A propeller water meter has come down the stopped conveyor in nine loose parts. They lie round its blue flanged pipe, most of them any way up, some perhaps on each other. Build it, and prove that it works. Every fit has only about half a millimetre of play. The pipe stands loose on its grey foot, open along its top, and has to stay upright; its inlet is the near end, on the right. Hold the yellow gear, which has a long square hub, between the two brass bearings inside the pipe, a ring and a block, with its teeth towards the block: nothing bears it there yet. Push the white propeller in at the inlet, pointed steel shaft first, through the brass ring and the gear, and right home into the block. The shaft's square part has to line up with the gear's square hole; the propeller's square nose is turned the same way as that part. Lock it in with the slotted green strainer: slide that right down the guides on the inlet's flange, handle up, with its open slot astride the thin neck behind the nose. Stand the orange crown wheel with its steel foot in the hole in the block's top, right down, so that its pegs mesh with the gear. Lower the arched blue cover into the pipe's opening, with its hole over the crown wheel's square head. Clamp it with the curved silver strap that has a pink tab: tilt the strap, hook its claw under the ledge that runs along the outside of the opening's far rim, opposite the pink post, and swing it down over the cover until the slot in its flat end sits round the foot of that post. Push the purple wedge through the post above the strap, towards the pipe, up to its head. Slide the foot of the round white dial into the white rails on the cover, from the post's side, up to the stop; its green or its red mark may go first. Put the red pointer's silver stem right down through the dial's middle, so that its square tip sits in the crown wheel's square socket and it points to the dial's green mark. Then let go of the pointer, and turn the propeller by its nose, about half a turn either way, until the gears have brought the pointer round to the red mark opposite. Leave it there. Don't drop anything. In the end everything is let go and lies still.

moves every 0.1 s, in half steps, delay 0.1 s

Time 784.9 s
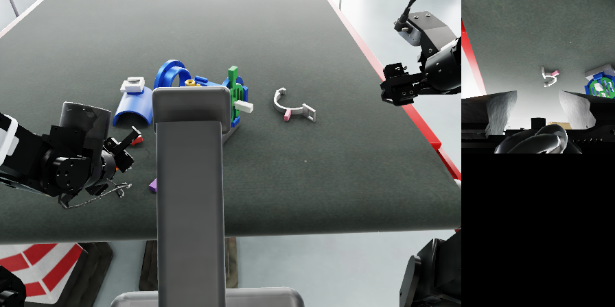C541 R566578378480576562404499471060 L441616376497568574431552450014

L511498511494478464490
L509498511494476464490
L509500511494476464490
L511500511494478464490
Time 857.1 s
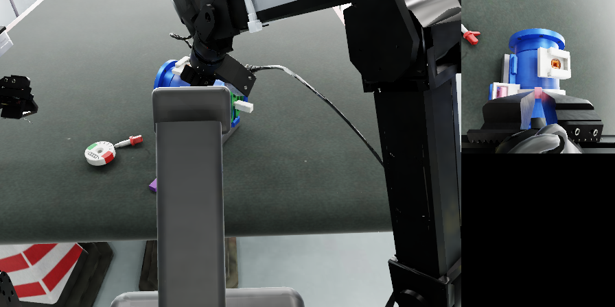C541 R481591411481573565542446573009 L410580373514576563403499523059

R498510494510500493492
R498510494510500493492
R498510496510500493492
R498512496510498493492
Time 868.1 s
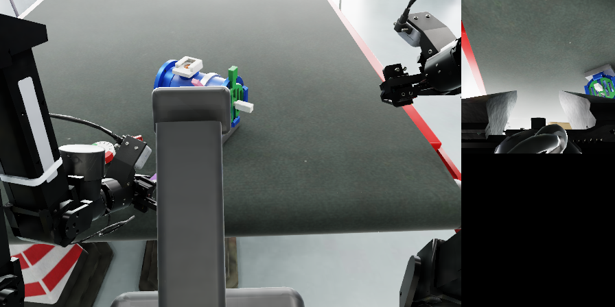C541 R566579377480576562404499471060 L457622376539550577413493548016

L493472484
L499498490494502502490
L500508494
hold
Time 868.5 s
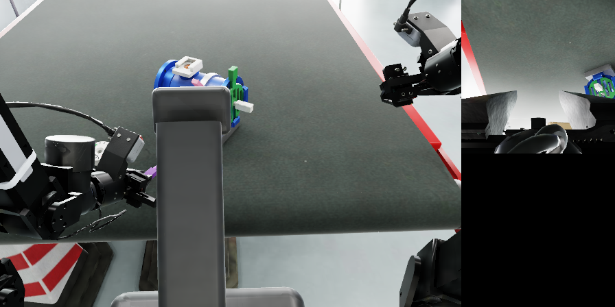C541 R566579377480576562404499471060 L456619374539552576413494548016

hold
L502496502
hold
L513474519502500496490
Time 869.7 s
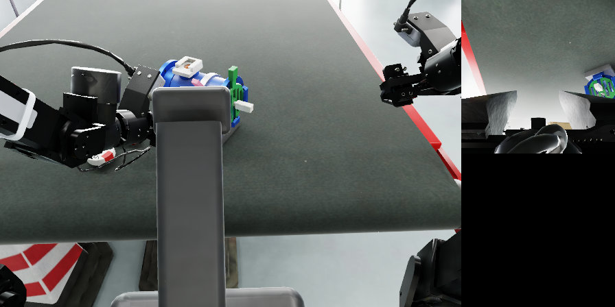C541 R566579377480576562404499471060 L467599390541548578412497548016

L507504516
L507500516
L507498516
L503496512
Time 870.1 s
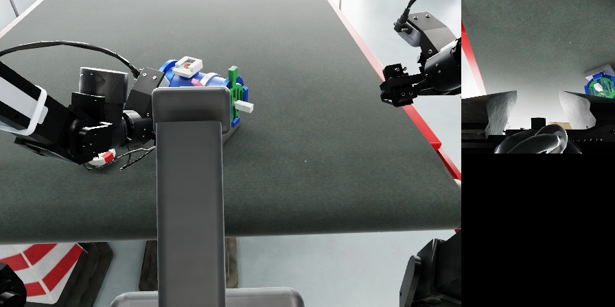C541 R566579377480576562404499471060 L468601392541549577412498548016

L502494508
L500494506
L500494506
L500494504
L500494504
L500496504
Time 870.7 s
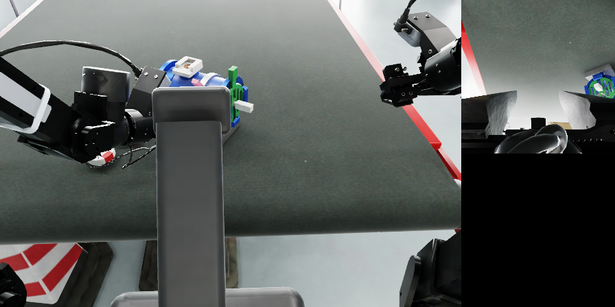C541 R566579377480576562404499471060 L468600393540548578412498547016

L500496504
hold
hold
hold
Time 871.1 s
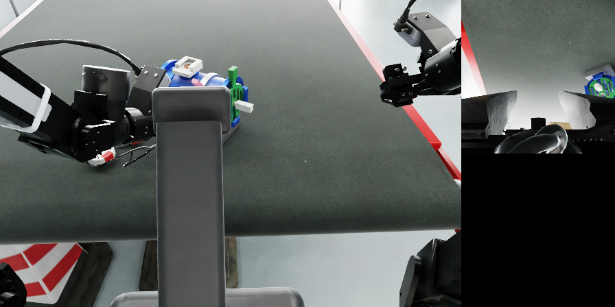C541 R566579377480576562404499471060 L468600393540548578412498547016

L502502504
L506500508
L508500508
L508500508498500500490
L505502510
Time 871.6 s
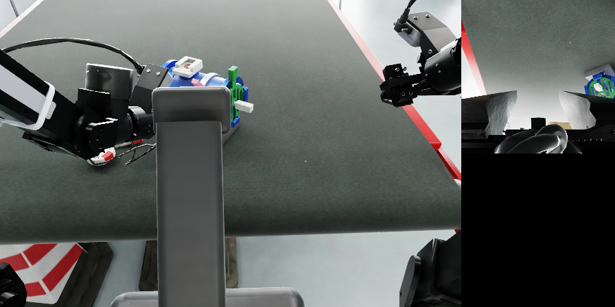C541 R566579377480576562404499471060 L469600395540548578412498547016

L505502510
L508504508
L509502511
L507502510
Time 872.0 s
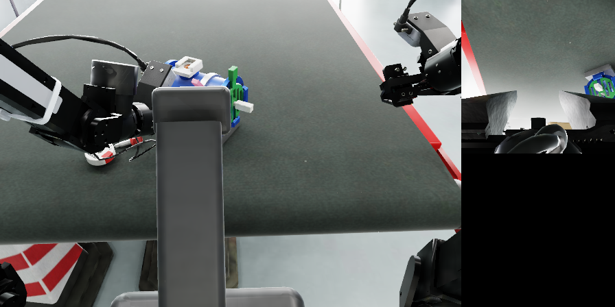C541 R566579377480576562404499471060 L470600397540548578411498546016

L508502508
L508500508
L508500508
L508500508
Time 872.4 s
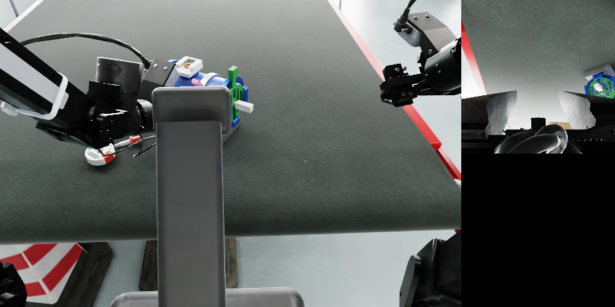C541 R566579377480576562404499471060 L471600399540548578411498546016

L508500506
L506500506
L506500508
L506498504
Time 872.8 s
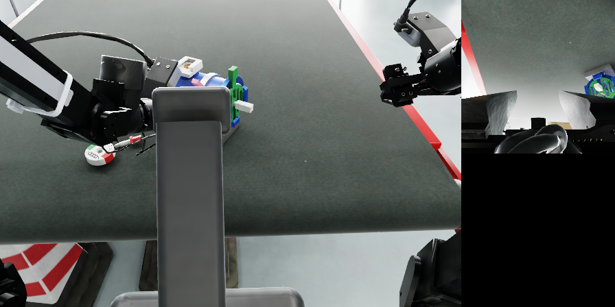C541 R566579377480576562404499471060 L472600400539549578411498546016

L506498504
L504498504
L504498504
L504498504
L504498504
L504498504
L504498502
L504498504
L504498504
L504498502
L504496504
L504498504
L502498502500500498514
L500500500500500500512
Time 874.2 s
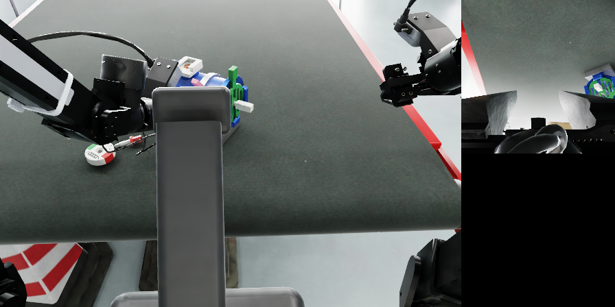C541 R566579377480576562404499471060 L472600400539549578411498546017

L500500500500500500509
hold
L493494486
L486486473
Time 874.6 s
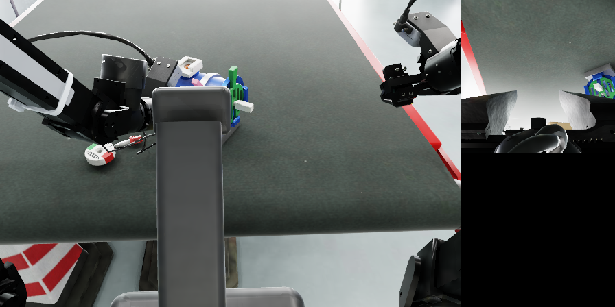C541 R566579377480576562404499471060 L472599400540548578411498546026

L474484462496494500500
L468490458492490500500
L464504470488478499500
L463516486484470497500
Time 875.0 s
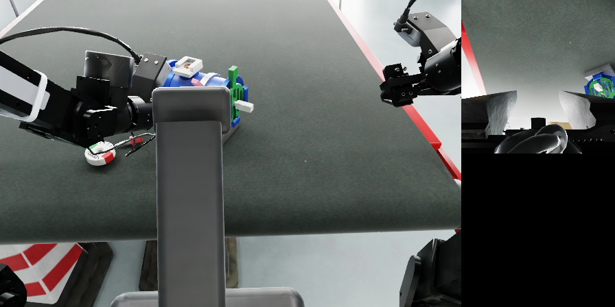C541 R566579377480576562404499471060 L466596394533550580407500538026

L460524494482464497540
L460524494482462495540
L462520496484460495540
L462518498486460495522
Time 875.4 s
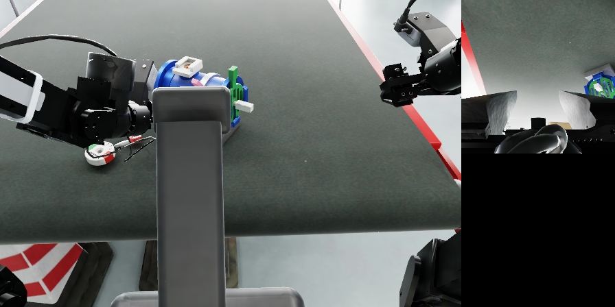C541 R566579377480576562404499471060 L460599393517556581402505518071

L462518498484460495509
L462522496484462495500
L462522496484462495500
L460522494482460495500
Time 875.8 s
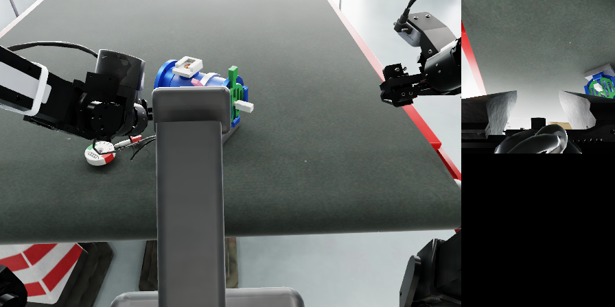C541 R566579377480576562404499471060 L452603393498564577401509490079

L460520494482460495500
L460522494482460497500
L458524492484460497500
L458524492484460497500
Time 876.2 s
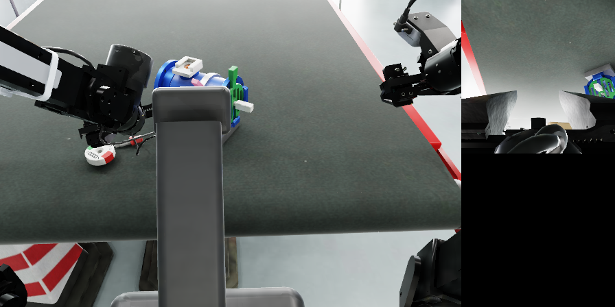C541 R566579377480576562404499471060 L447605392484570570406510468079

L458522492482460497500
L458520492482460497500
L457520489482460497500
L457522487482460497500
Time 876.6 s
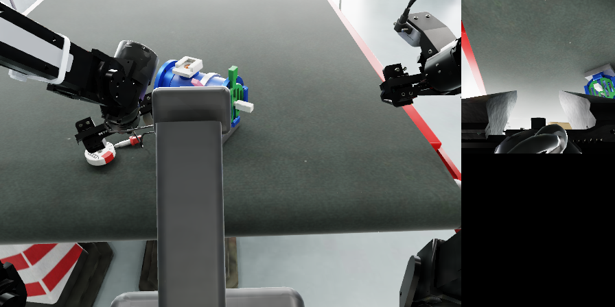C541 R566579377480576562404499471060 L440608392471577557417510445079

L457522487484460497500
L457522485482460499500
L459520488482462499500
L461518486484464499500
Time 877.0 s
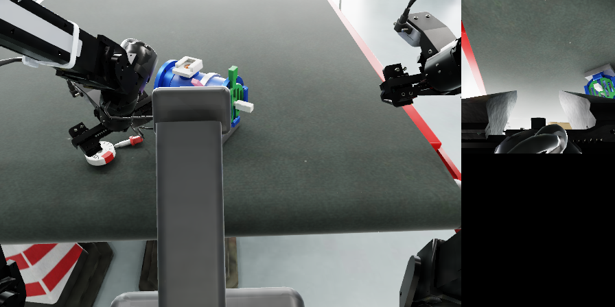C541 R566579377480576562404499471060 L433612391461583540435506424079

L473512486488476501500
L479516489492488504500
L480518493494494504500
L480518497494494504500
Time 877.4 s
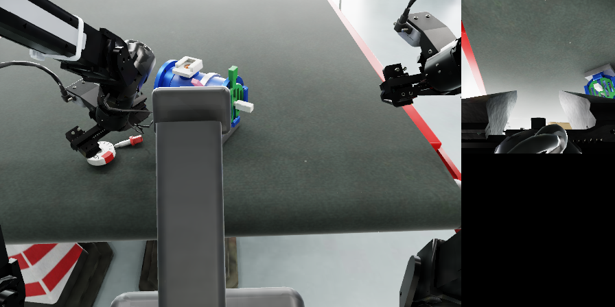C541 R566579377480576562404499471060 L430614391459584534441504419079

L484516497496496504500
L486516497496496504500
L486514497496496502500
L484516495494496504500
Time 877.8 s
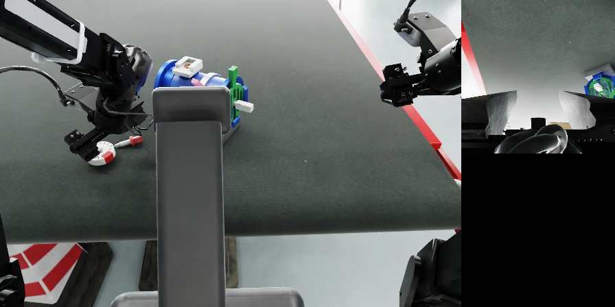C541 R566579377480576562404499471060 L429617391458585532443503418079

L488510497
L492508496
L492504494
L492502494
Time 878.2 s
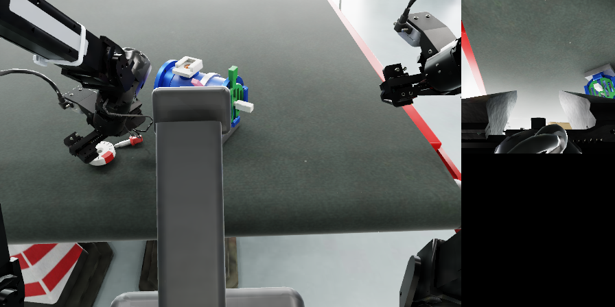C541 R566579377480576562404499471060 L428618392458585532444503417079

L494502494
L494502492
L494502494
L494502496
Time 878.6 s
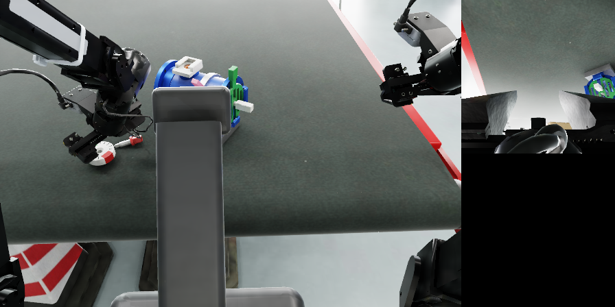C541 R566579377480576562404499471060 L428618391457585531444502417079

L496502496
hold
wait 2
L494514504
L487526509
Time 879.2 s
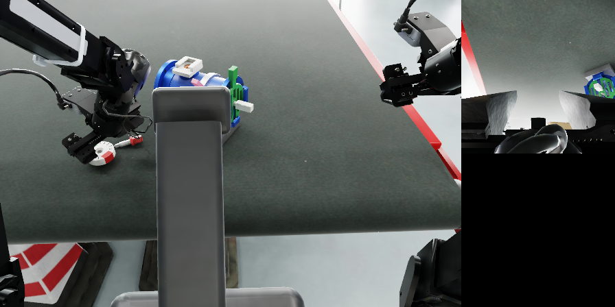C541 R566579377480576562404499471060 L427619391456585530444501417079

L487528511
L491522512
L495518510
L496516508
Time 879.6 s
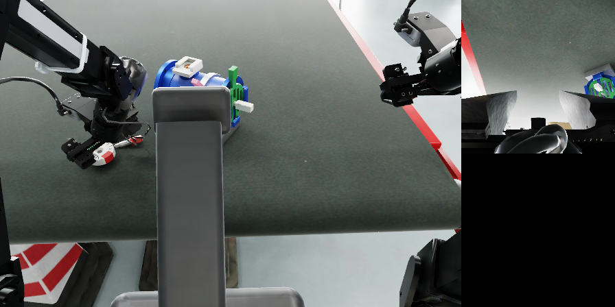C541 R566579377480576562404499471060 L424624393456585530445500417079

L496512508
L498510508
L502506504500500498460
L504504504500500498460
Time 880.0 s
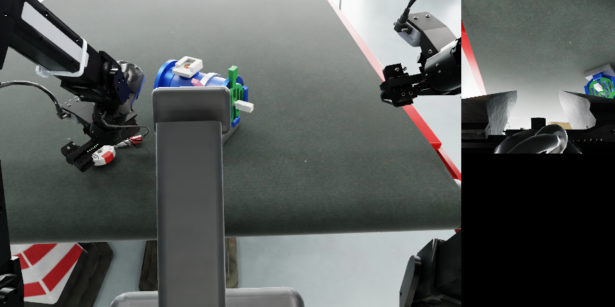C541 R566579377480576562404499471060 L423625393455584530445500417067

L504502502500500498460
L504500502502502498460
L504500502502502498460
L504502504502500498460
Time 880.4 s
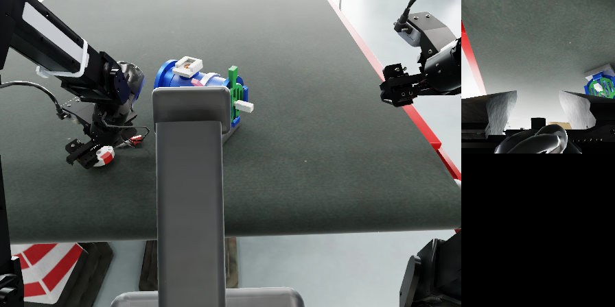C541 R566579377480576562404499471060 L423625393455584530445500417060

L506484502
L506468500
L508444496
L510430493
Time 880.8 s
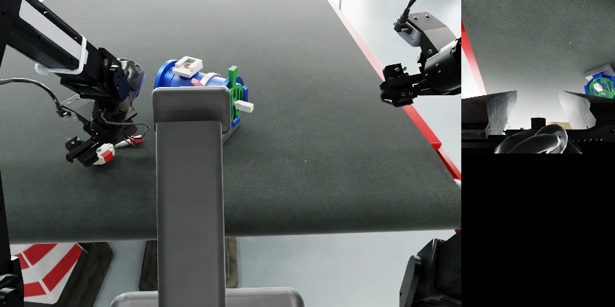C541 R566579377480576562404499471060 L424621393456585530444501417060

L508452492
L502480494
L496496498
L496496500
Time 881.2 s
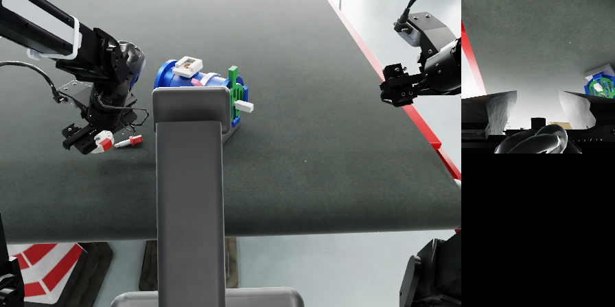C541 R566579377480576562404499471060 L425615392457585530444501417060

L498496502
L498496502
L498496502
L498496500
L498498500
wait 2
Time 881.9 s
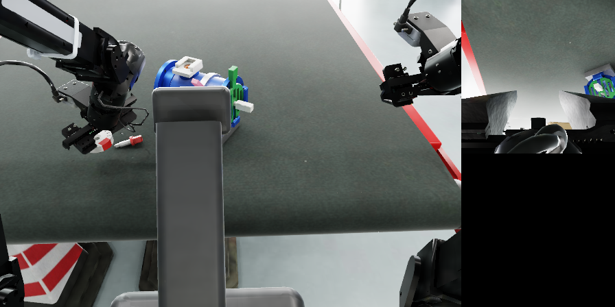C541 R566579377480576562404499471060 L425615392456585530444501417060

L512488507500512500490
L523478513500526500490
L537468520498538500490
L545466523498544500490
L549466523498546500490
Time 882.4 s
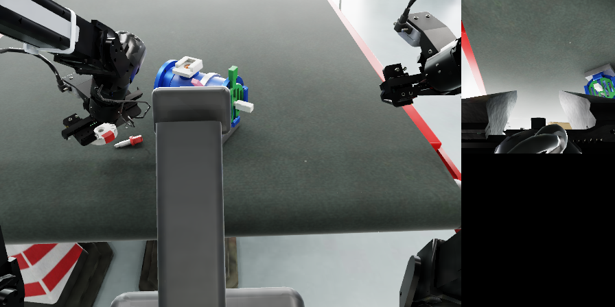C541 R566579377480576562404499471060 L431609396463584539428500431060

L549466523498546500490
L549466525498546498490
L549464523498548500490
L549464523498548500490
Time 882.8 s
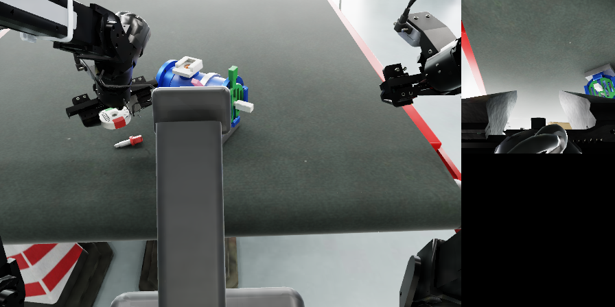C541 R566579377480576562404499471060 L437603400472585546414499450060

L551464521498548500490
L551464521498548500490
L551464521498548500490
L551464521500548498490
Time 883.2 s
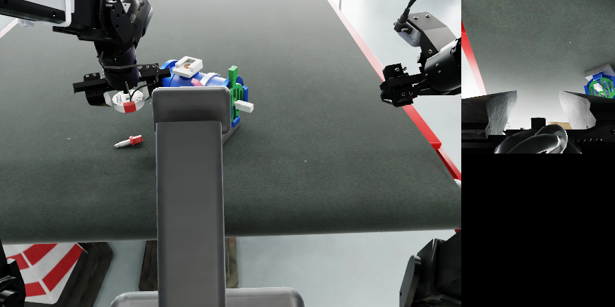C541 R566579377480576562404499471060 L445596405485585551403498475060

L551466519500548498490
L553466519498550500490
L555466521498550500490
L553470517498550500490
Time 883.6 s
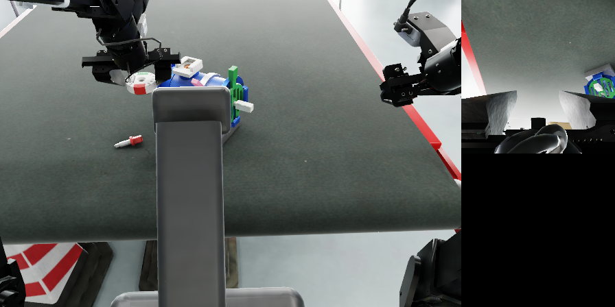C541 R566579377480576562404499471060 L454587410501585553400497506060

L553470517496550500490
L553468517498550498490
L555470515498550498490
L551478513496544498490
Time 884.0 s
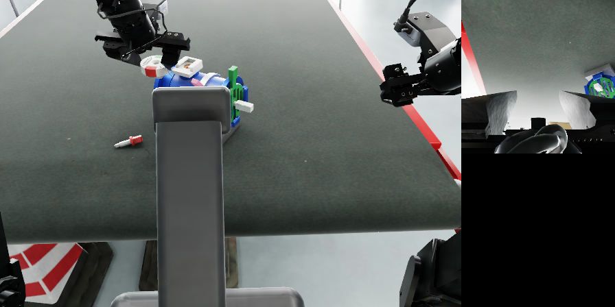C541 R566579377480576562404499471060 L461581413513585551405496530060

L543488513496536498490
L536496508498528498490
L528508506498518496490
L522512505498510496490
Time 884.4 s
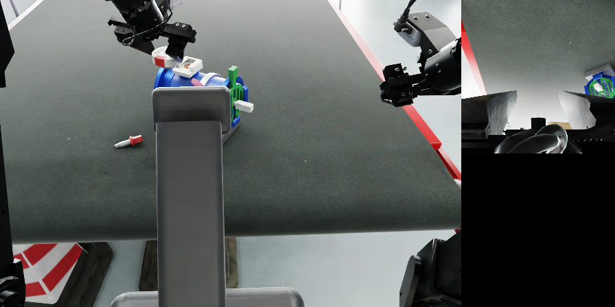C541 R566579377480576562404499471060 L465580416519586547411495545060

L520516507500508494490
L517514509500506494490
L519514509500506494490
L519516509500506494490
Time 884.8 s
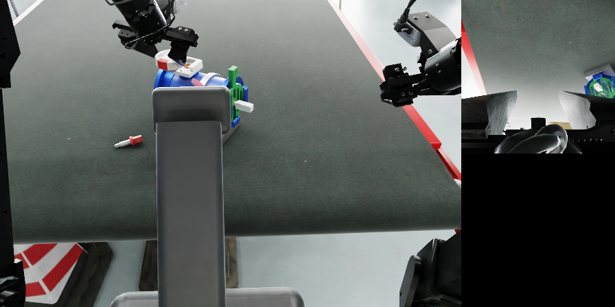C541 R566579377480576562404499471060 L466582417519586546411496545060

L518510507502506494490
L518506505502506494490
L516504503500506494490
L516500503500504494490
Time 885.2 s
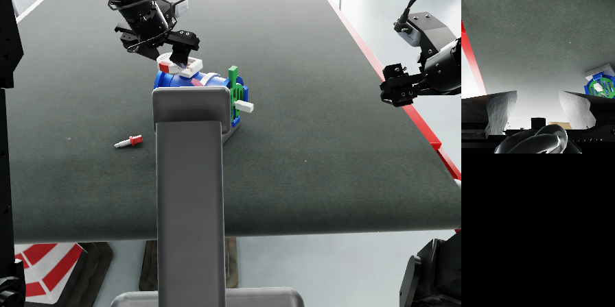C541 R566579377480576562404499471060 L466583417520586547411496546060

L516502501500504494490
L514502501500506494490
L512500503500504496490
L506502500
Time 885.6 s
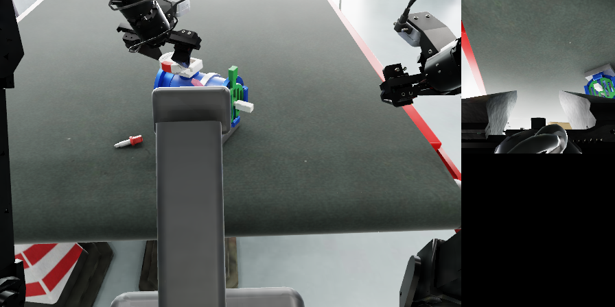C541 R566579377480576562404499471060 L468584417522586546412497547060

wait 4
L502502502
L502506502
L502508504
L502510504
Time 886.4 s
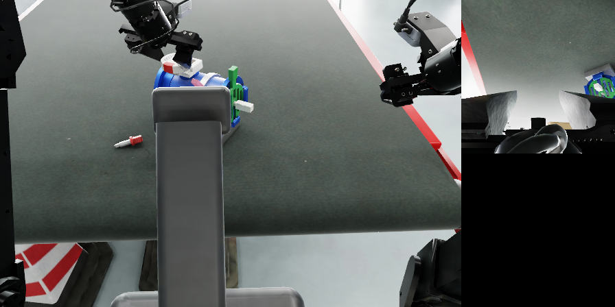C541 R566579377480576562404499471060 L469584418523585547412497547060

L500514504
L500514504
L502510506
L504508508
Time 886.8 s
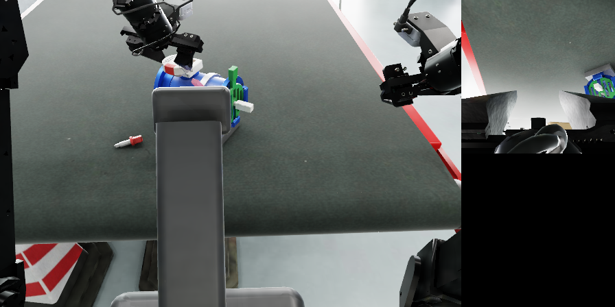C541 R566579377480576562404499471060 L469586418523586546412498548060

L506504508
L506502508
L504502508
L504502508
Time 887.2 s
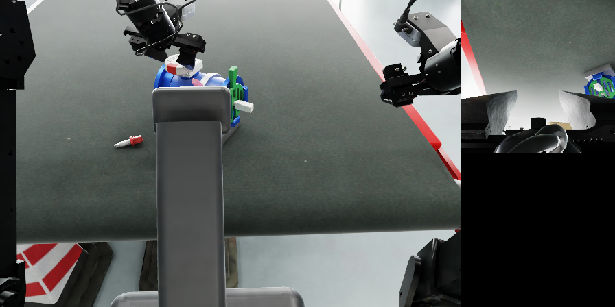C541 R566579377480576562404499471060 L470586420523585547412498548060

L504502508
L505502510
L507500512
L507500510
